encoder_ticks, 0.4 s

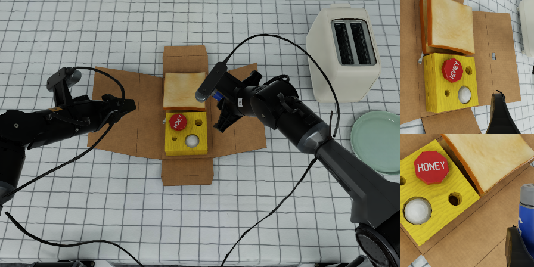R joints 34 98 -81 0 43 -22, 372 -43 175, 46 30 -84, 79 -57 23, 17. L joints 2 71 -57 -52 53 13, 315 167 246, 52 -61 -60, -5 -72 69, 37. Camera -2 7 857, 39 1 -92, 1 -100 0
2433,3159,1131,2048,2539,1798,17,2072,2854,1402,1454,2647,2196,37

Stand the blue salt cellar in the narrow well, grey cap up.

2535,3163,1087,2018,2432,1689,0,2007,2990,1341,1245,2650,2255,37
